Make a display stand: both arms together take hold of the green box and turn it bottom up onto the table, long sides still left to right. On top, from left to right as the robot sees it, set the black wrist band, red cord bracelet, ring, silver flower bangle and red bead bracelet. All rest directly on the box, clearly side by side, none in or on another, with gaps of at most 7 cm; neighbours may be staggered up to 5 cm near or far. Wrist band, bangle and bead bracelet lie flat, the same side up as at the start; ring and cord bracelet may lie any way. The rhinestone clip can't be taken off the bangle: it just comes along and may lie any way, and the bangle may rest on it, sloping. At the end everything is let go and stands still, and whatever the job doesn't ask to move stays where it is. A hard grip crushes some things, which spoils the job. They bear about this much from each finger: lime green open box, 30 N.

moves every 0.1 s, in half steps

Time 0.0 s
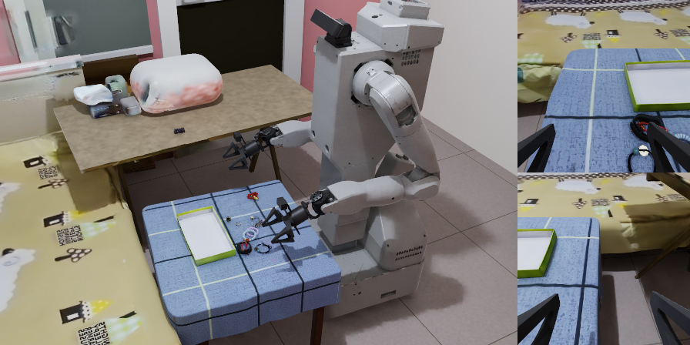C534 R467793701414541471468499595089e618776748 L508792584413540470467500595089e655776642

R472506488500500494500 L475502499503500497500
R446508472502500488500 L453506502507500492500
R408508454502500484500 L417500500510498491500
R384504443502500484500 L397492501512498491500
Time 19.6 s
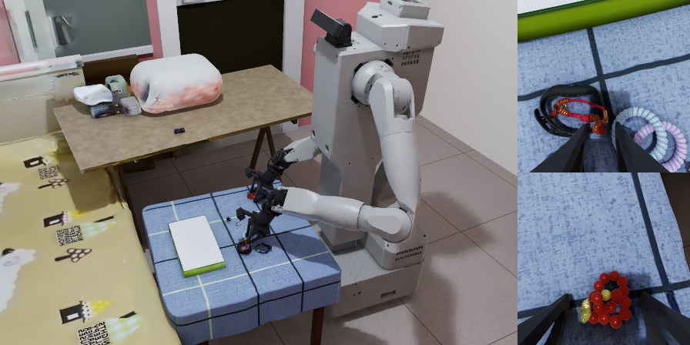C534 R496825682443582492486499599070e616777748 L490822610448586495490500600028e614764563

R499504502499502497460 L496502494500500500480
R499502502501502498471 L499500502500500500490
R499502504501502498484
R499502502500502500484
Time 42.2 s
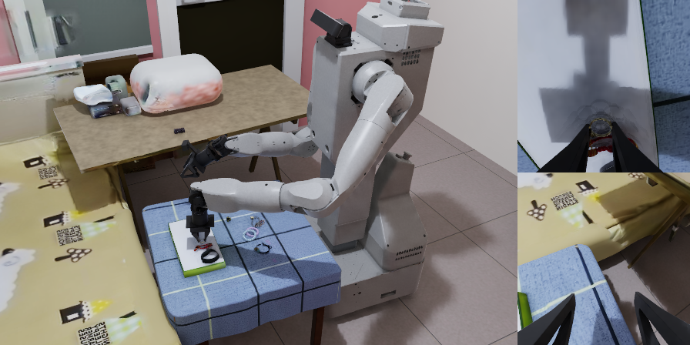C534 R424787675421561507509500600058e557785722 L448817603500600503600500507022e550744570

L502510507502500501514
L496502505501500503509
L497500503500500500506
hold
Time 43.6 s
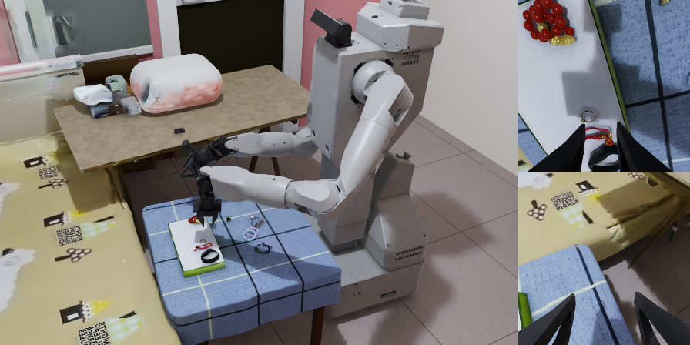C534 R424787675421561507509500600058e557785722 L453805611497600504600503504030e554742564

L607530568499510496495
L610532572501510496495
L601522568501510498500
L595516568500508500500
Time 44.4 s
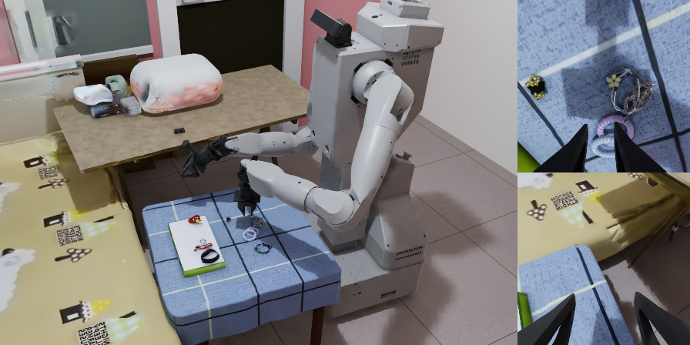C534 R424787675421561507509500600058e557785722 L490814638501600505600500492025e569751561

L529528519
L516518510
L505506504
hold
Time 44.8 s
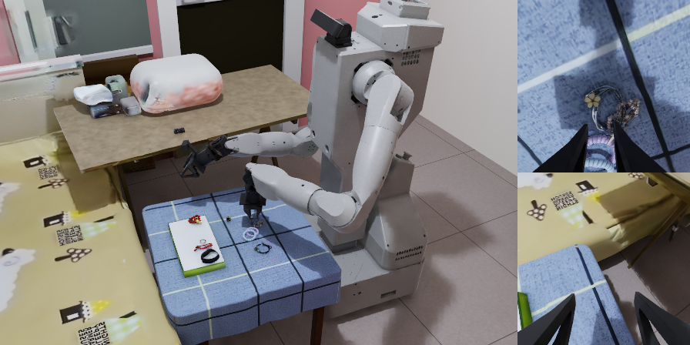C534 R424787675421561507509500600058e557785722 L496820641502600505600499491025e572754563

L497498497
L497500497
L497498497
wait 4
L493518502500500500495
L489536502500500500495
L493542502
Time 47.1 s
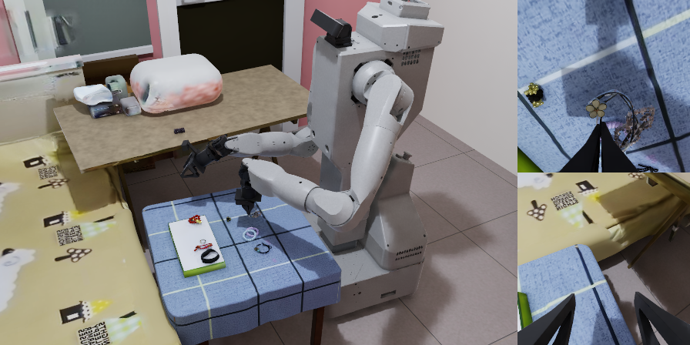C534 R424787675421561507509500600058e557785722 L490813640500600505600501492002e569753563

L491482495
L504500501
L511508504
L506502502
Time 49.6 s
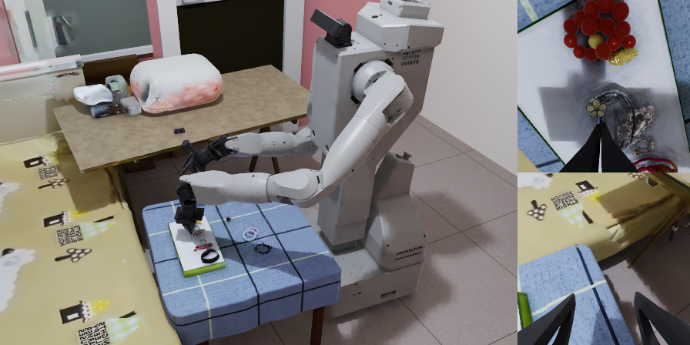C534 R424787675421561507509500600058e557785722 L437815613499600505600501493002e540742581

L503514503501502498514
L501506504502502501511
L501502504502500501509
hold
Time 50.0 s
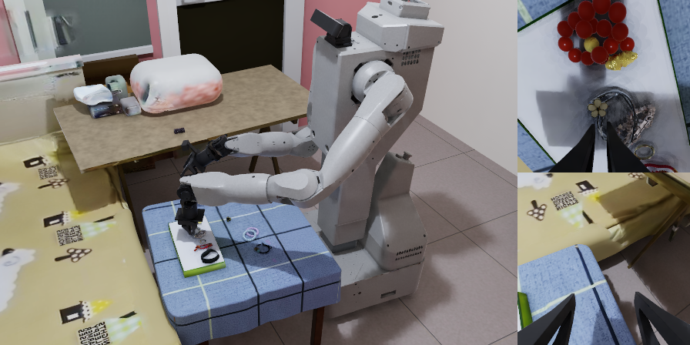C534 R424787675421561507509500600058e557785722 L437817614500600505600501492011e540743581

L502504501
L502504501
L501498503
L501496503
L500470500
L500444500
L501410492500500500524
L497386480499500502524
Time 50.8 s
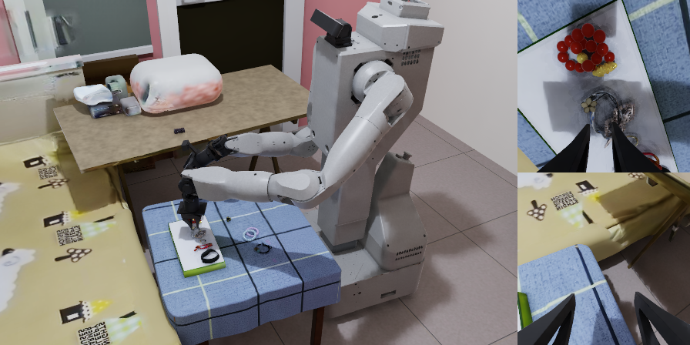C534 R424787675421561507509500600058e557785722 L440808616502600506600499491027e541740577

L495382466499498504534
L497394461499498504522
L505434468497500501517
L504460478498500499507
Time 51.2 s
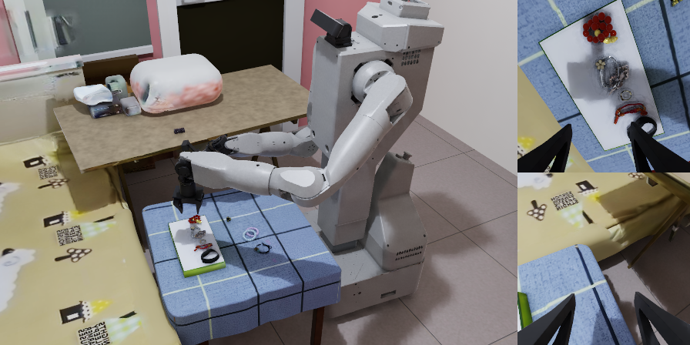C534 R424787675421561507509500600058e557785722 L438789610498600506600502491056e541733570

L505490491e500478483
L504500499e498484489
hold
L494490494
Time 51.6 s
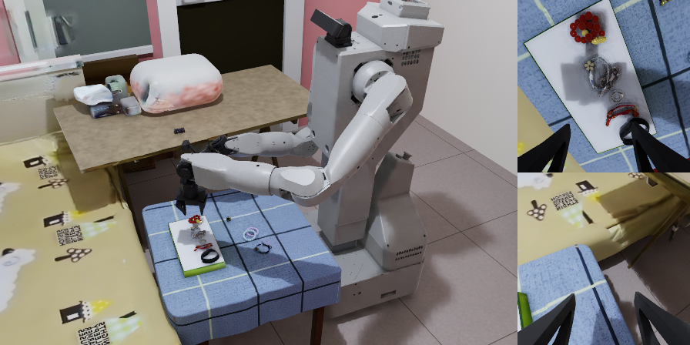C534 R424787675421561507509500600058e557785722 L441790610502600506600498491059e541732568

L493492495
L497496497
L497498497
hold
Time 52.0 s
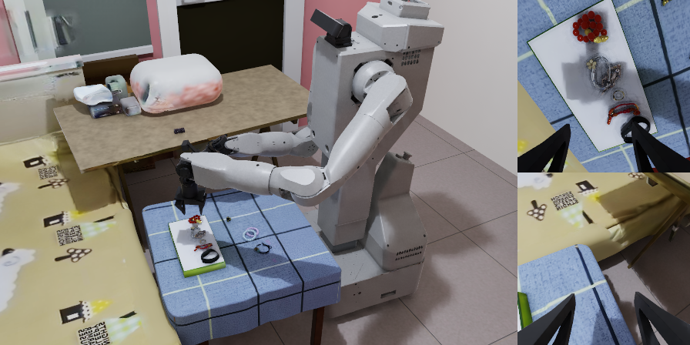C534 R424787675421561507509500600058e557785722 L441789610502600506600499491059e541731568

hold
hold
hold
hold
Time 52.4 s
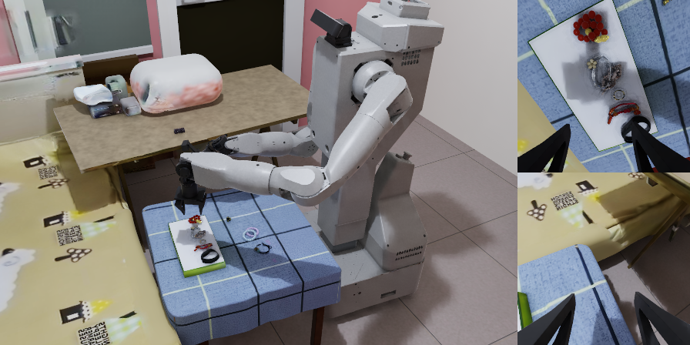C534 R424787675421561507509500600058e557785722 L440789610502600506600499491059e541731568

hold
hold
hold
hold
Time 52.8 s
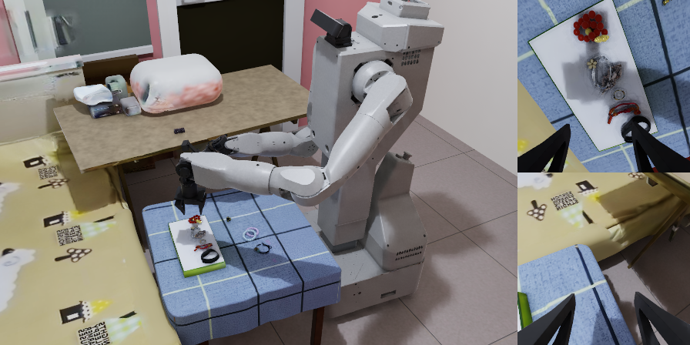C534 R424787675421561507509500600058e557785722 L440789610502600506600499491059e541731568

hold
hold
hold
hold
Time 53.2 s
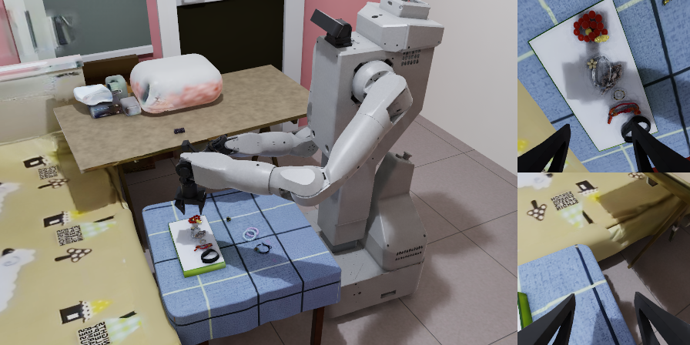C534 R424787675421561507509500600058e557785722 L440789610502600506600499491059e541731568

done
